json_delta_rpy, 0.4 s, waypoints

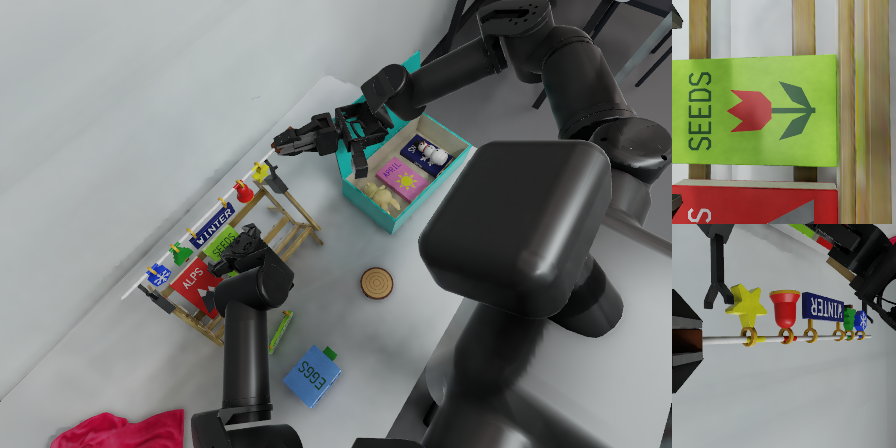R 532 -147 329, 60 80 0, 0 0 100, 18. L 556 76 144, 73 -2 -69, 3 100 -1, 106. Camera 135 202 989, 26 -35 -90, -81 -58 0

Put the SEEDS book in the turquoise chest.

{"right": {"position": {"x": 0.5, "y": 1.1, "z": -10.0}, "rotation": {"roll": -0.1, "pitch": 0.2, "yaw": -0.1}, "grip": 0.00}, "left": {"position": {"x": 0.2, "y": -1.4, "z": 1.2}, "rotation": {"roll": 0.0, "pitch": -0.6, "yaw": 0.1}}}
